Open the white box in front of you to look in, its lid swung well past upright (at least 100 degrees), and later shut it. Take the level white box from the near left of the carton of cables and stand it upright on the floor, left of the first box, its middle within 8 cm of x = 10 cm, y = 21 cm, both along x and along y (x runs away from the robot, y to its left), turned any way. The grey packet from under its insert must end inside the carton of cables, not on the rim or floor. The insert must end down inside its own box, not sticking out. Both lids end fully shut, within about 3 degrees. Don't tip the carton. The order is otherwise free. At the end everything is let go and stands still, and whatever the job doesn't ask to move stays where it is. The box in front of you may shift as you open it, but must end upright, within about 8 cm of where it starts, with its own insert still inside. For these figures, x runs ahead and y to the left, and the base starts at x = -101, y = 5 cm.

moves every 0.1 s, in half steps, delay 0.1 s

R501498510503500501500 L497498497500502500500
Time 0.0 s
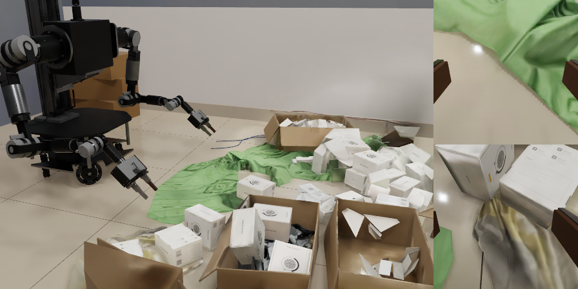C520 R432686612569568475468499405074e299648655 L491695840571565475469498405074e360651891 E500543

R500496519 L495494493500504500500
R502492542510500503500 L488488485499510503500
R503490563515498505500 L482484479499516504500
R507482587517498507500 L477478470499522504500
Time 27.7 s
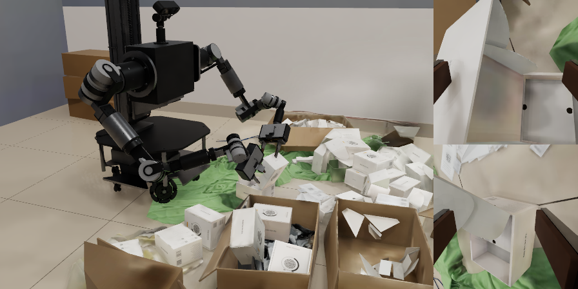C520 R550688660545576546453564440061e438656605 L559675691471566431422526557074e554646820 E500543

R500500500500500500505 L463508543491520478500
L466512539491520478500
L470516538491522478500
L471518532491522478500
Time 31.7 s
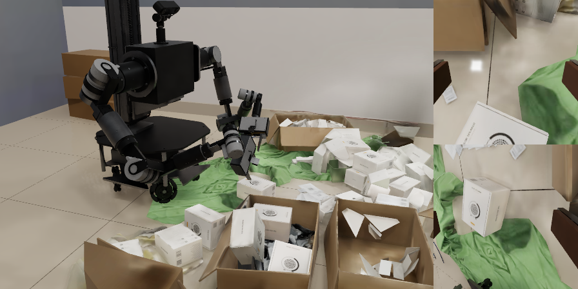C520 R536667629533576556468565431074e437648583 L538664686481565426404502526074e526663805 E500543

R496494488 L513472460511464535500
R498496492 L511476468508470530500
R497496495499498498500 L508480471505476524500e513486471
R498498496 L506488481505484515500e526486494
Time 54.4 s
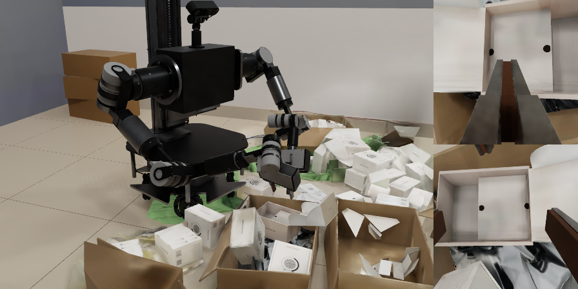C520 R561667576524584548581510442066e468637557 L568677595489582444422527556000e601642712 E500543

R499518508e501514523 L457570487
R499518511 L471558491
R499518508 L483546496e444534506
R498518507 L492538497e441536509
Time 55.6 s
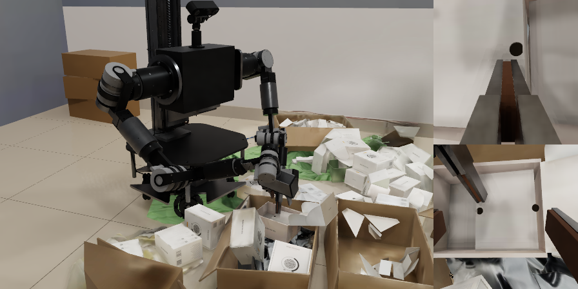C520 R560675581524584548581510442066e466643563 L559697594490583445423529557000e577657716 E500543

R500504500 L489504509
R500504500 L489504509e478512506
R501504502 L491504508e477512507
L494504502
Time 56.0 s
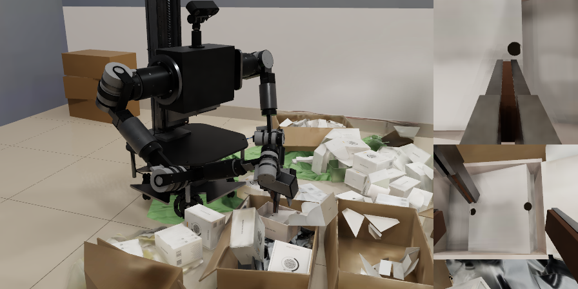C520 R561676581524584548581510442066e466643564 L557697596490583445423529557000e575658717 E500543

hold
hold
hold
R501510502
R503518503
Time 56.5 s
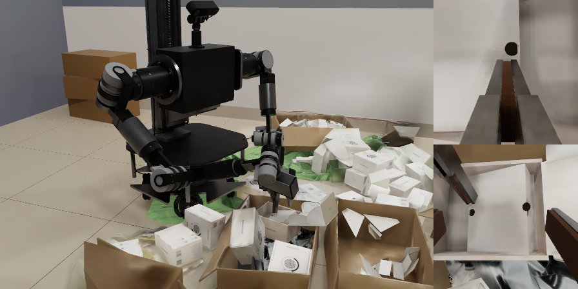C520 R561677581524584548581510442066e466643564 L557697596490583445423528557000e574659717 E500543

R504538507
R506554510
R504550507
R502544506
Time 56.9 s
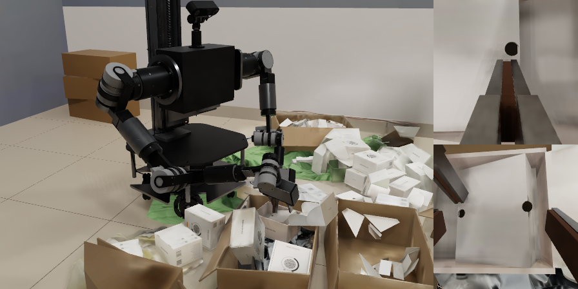C520 R562685582524584548581510442066e465645566 L557697596490583445423528557000e574659717 E500543

R501540504
R498536501
R500528500
R500522500 Le490504501
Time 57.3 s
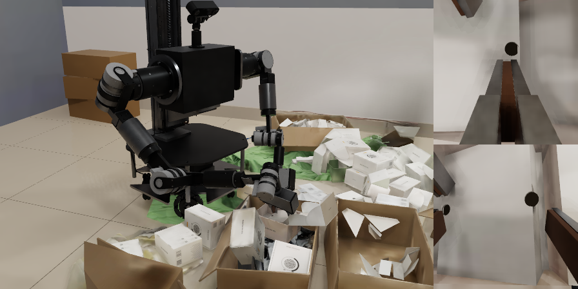C520 R562693583524584548581510442066e464647567 L557697596490583445423528557000e574659717 E500543

R500518500 Le489504502
R500516500
R500510500 L496494501
L494488502
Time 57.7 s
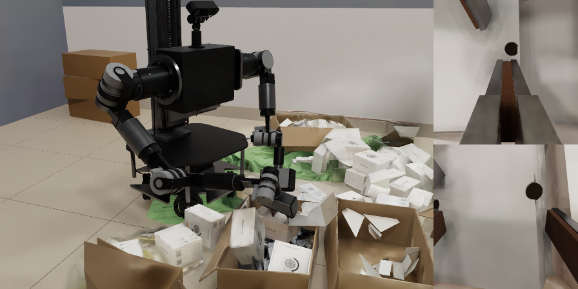C520 R563696583524584548581510442066e464648568 L557697596490583445423528557000e572659717 E500543

L489480502
L483476502
Re504502507 L489486502e509496498
L476484506
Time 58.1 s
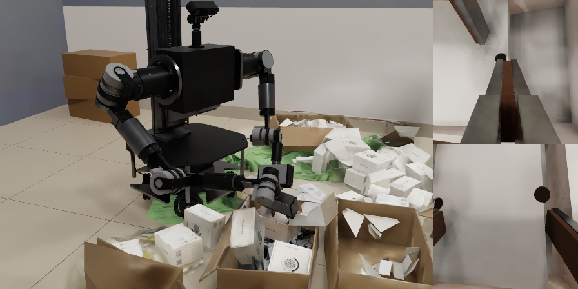C520 R563697583524584548581510442066e464648568 L554693597490583445423528557000e572658716 E500543

Re503500503 L478488506e506498498
L468484506
Re503500500 L481488506e503498497
L467494508
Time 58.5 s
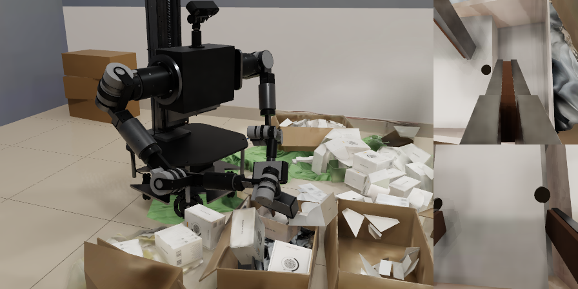C520 R563697583524584548581510442066e464648569 L549690598490583445423528557000e572658716 E500543

Re503500500 L474498507e503500500
L464498508
Re502500499 L477498507e507498499
L477506504
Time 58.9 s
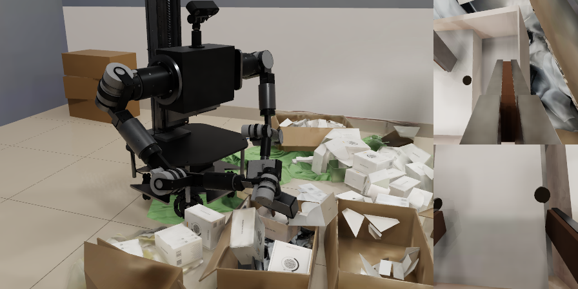C520 R563697583524584548581510442066e464648569 L543689600490583445423528557000e572658715 E500543

L473512505
Re503500500 L481510503e503500500
L490518498
L492530494
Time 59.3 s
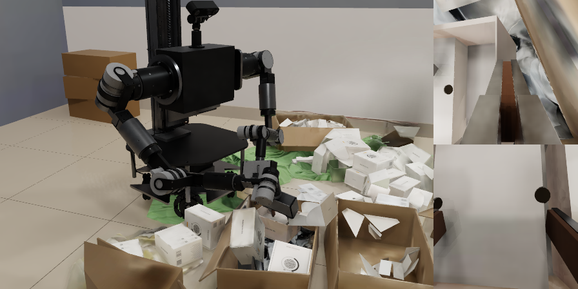C520 R563697583524584548581510442066e464648569 L538691600489583445423528557000e572658715 E500543

L496528493
L502518493
R497496503 L506510495
R494492502 L509504495
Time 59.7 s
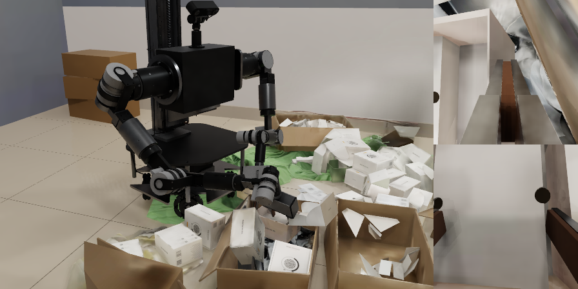C520 R562696583524584548581510442066e464648569 L538695599490583445423528557000e572658716 E500543

R490482506 L505502496
R484474512
R481474514
R478474517
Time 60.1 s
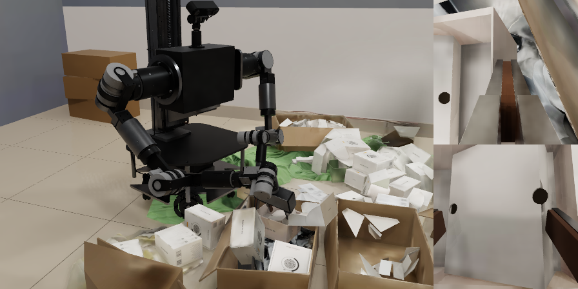C520 R560692585524584548581510442066e462649569 L539695598489583445423528557000e572658715 E500543

R475478520
R472482519
R472484519 L501494504
R472488519 L502488509
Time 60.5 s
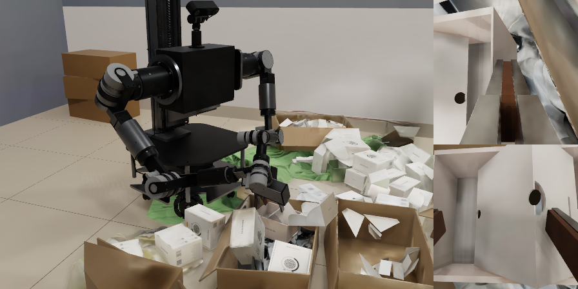C520 R554686589525584548581509442066e459652571 L539695599489583445423528557000e572658716 E500543

R479494516 L506476522
R487498509 L508464530e499512517
R493500504 L521460530e492514518
L532456528
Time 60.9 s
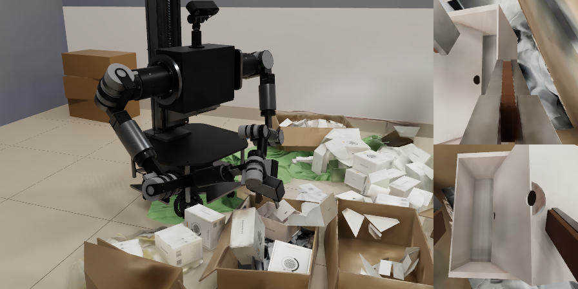C520 R551685591525584548581509442066e457654572 L541689603490583445423528557000e573659717 E500543

L535462522
L538464519e495508510
L526476514e481510506
L511486506
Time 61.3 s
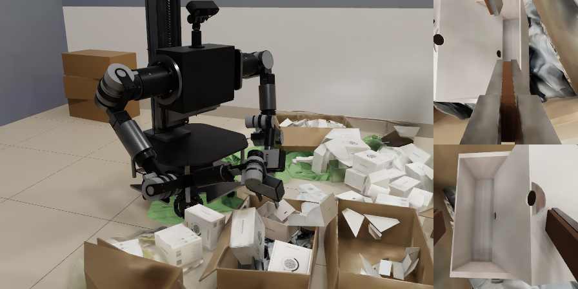C520 R551685592525584548581509442066e457655572 L548681608490583445423528557000e574660720 E500543

L505494503
hold
hold
hold
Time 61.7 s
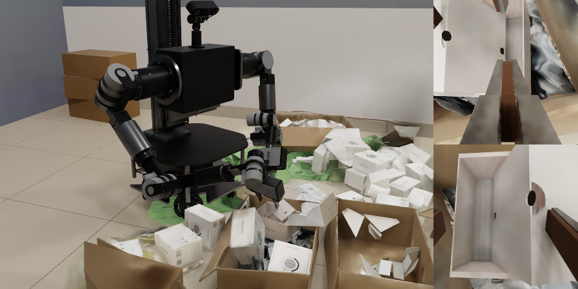C520 R551685592525584548581509442066e457655572 L549679609490583445423528557000e573660720 E500543

L505502496501498504540
L510502494504498507540
L522504486509500516540
L531504478510502523534
L546502470514500531522
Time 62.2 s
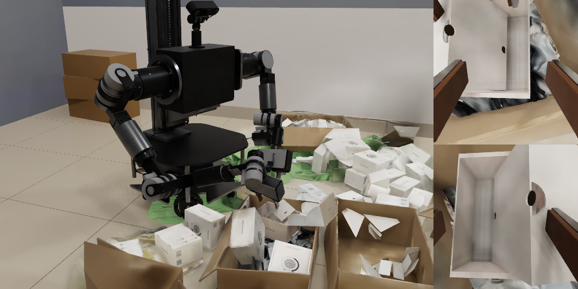C520 R551685592524584548581509442066e457655572 L553680607482584449421518558060e576657717 E500543

L555504465520500538505
L559502461520500541500e576428450
L558502463520500541500e584418450
L553504472516500531500
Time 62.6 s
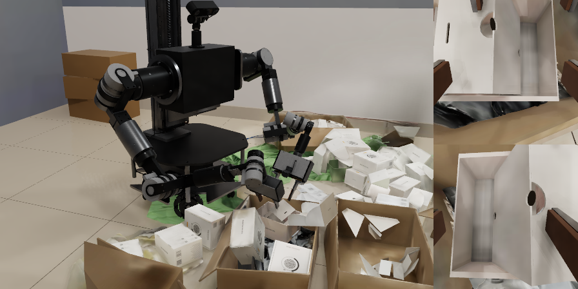C520 R551685592524584548581510442066e457655572 L563682600456581462421485559073e586647708 E500543

L537500475513500523500
L518506481508500515500
L504512483505500509500e527462482
L491522487e522474491
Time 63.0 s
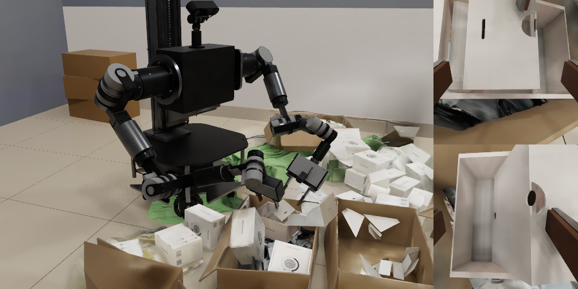C520 R551685592524584548581510442066e457655572 L570683595444576468424468557073e592635700 E500543

L488528489
L481526490
L481524490
L486520493e509494498
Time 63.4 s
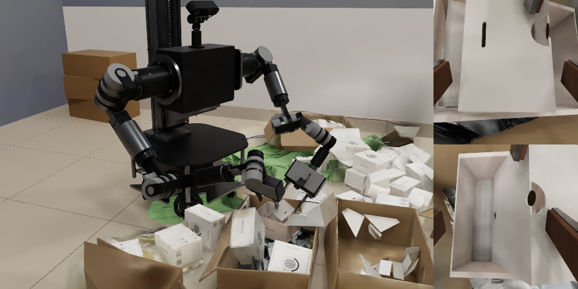C520 R551685592524584548581510442066e457655572 L567688592443576469425467557073e594632698 E500543

L488516495e514492501
L497510500
hold
hold
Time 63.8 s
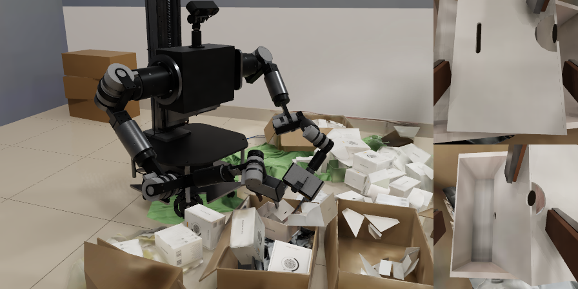C520 R551685592524584548581510442066e457655572 L565690591443576469425467557073e594631697 E500543

hold
L500502500500500500484
L500502500500500500484
L500500500500500500494
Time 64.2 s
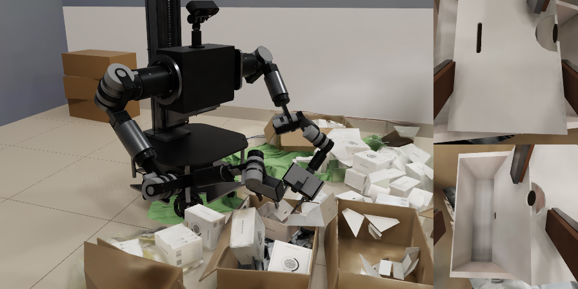C520 R551685592524584548581510442066e457655572 L565690591443576469425467557063e594631697 E500543

L500500500500500500494
L500502500500500500494
L500502500500500500504
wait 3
R495496494
R492490488
R488476474 L500492500
R481464463 L500484500e521490503
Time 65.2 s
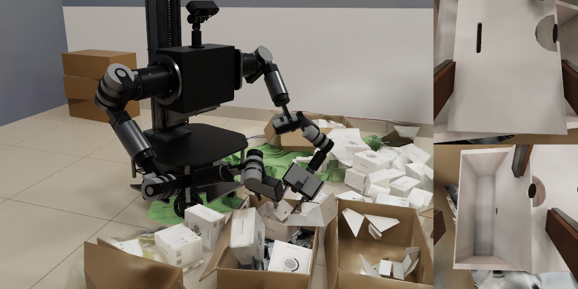C520 R549683590524584548581510442066e456654570 L565690592443576469425467557063e595630697 E500543

R476456455 L500462500e531482505
R474450449 L503446500
R481460458497508503500 L502430499
R491470468498514504500 L502418499
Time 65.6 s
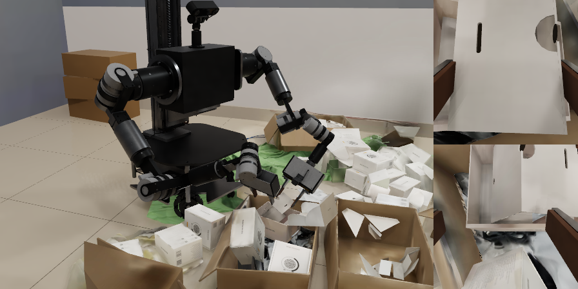C520 R544674580524585547580510441066e456652564 L565681592443576469425467557063e599627698 E500543

R500482482497518505500 L504426502
R506492489494524508500 L507436508
R516502500494534511500 L513454521e540486521
R525510507493542514500 L521468533e546492531
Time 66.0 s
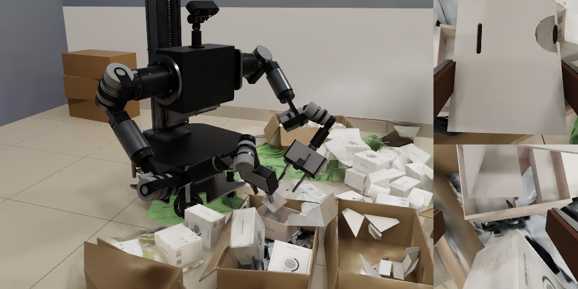C520 R544670576527588540568512428066e456651564 L565666593443576469425467557063e604624699 E500543

R528516513492548515500 L535484552
R529516515490552516500 L543492566
R532516515490552516500 L548496578
R532516515491552516500 L550498584
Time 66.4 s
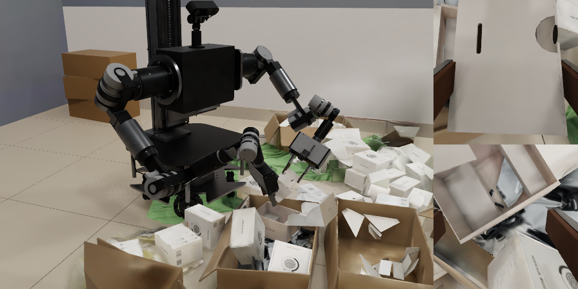C520 R550674578528593523533513407066e461651572 L573661605443576469425467558063e614625708 E500543

R532514515489552518500 L544500571
R530514516491550516500 L538502555
R529514515492548515500 L522500537
R528512513492546515500 L513502521e503514519
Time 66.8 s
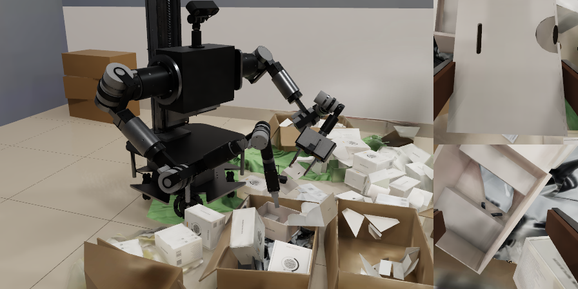C520 R556677580521598506492508401066e469648580 L581661619443576469425467558063e621629721 E500543

R523510511492538512500 L506502510e497512508
R518508511495530510500e528474507
R512504508497518505500e519480494
R508502501497510503500
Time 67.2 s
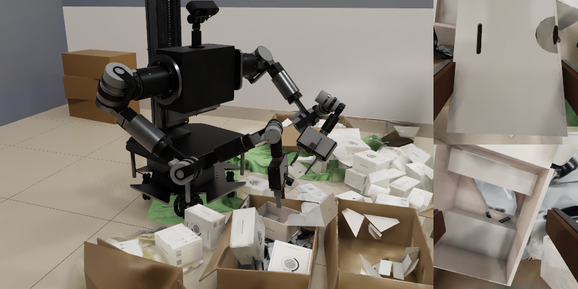C520 R560679583513599497466501406066e476643585 L582661621443576469425467557063e621630723 E500543

R503502500500506503500
hold
hold
hold
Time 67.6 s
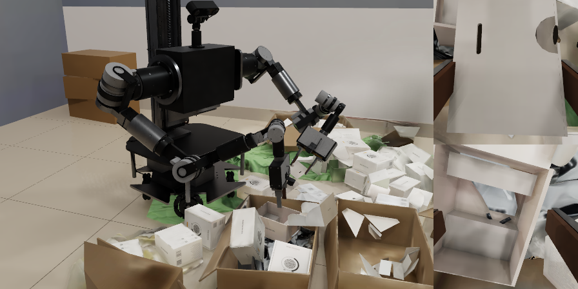C520 R561679583511599496463500407066e477642585 L582661621443576469425467557063e621630723 E500543

hold
R501510502
R503522503500498500500
R502546506500492500500
R501566507500490500500
R498580507498492501500
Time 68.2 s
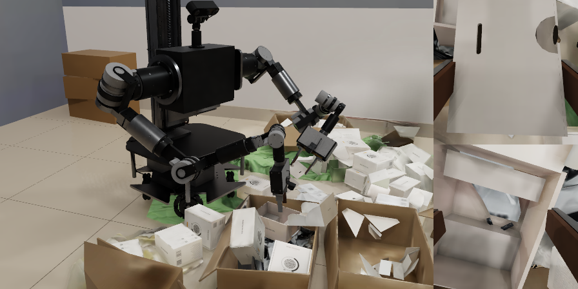C520 R562686584512599496466500406066e476643586 L582661621443576469425467557063e621630723 E500543

R500590506498494501500e478522496
R498584504e479518492
R497578500
R496560501
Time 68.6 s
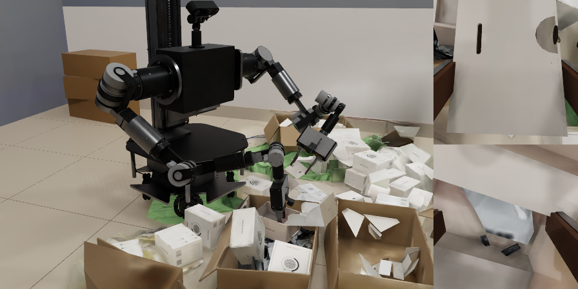C520 R562704585512599496469500405066e472647586 L582661621443576469425467557063e621630723 E500543

R496542501
R499532498
R499526498
R498514501
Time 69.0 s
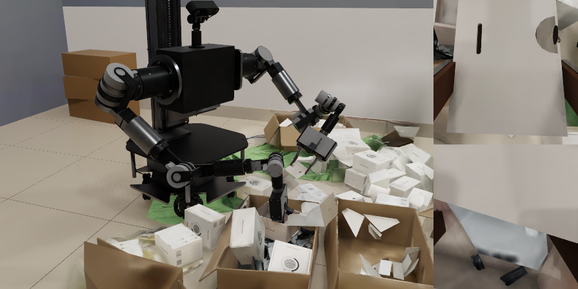C520 R562713584511599496469500405066e470649587 L582661621443576469425467557063e621630723 E500543

R498504501e498500489
Re498500489
hold
hold
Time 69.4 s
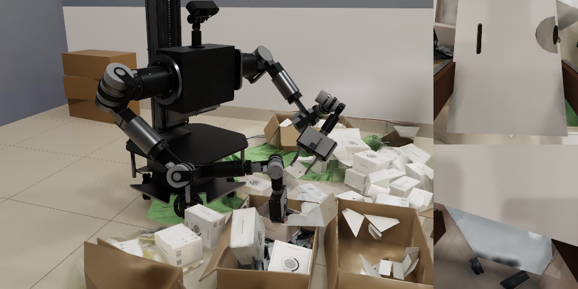C520 R562714585511599496469500405066e470649586 L582661621443576469425467557063e621630723 E500543

hold
R500500500500500500461
R500500500500500500461
R500502500500500500483
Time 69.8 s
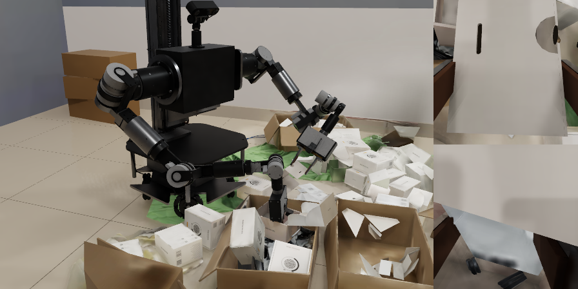C520 R562714585511599496469500405040e470649586 L582661621443576469425467557063e621630723 E500543

R500502500500500500492
R500500500500500500492
R500500500500500500492
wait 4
R495494504
R490488506
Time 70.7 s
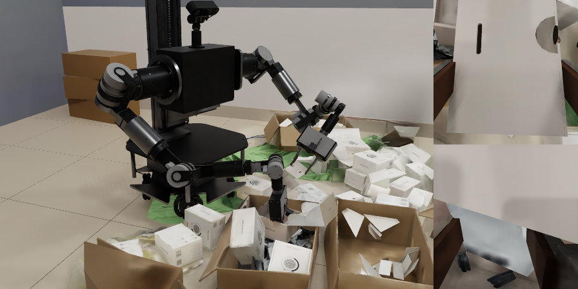C520 R562713585511599496469500405036e470649586 L582661621443576469425467557063e621630723 E500543

R488476508
R489466509
R492446507
R495430504e510486478
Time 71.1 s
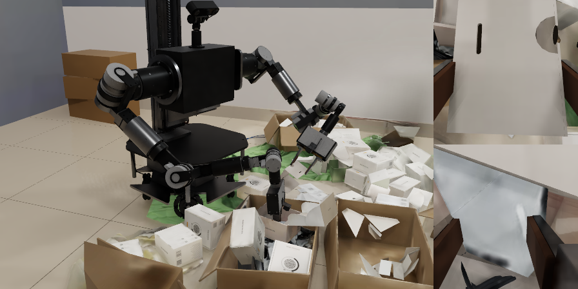C520 R559706587511599496470500405036e469650585 L582661621443576469425467557063e621630723 E500543

R499428496e513482472
R498428489
R497444476502504499490
R498462462502506499490
